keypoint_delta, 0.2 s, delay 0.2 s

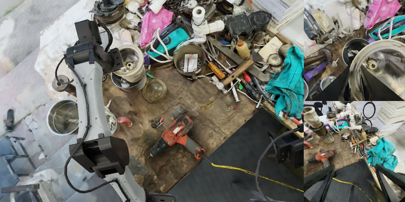R 256 608 77, -27 63 73, 94 1 34, 97. L -256 668 328, -4 94 34, 97 -5 24, 20. Camera 915, -17 95 26, 98 17 0

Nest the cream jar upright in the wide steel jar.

R500500500495500498504501502 L477490508480501498519499507
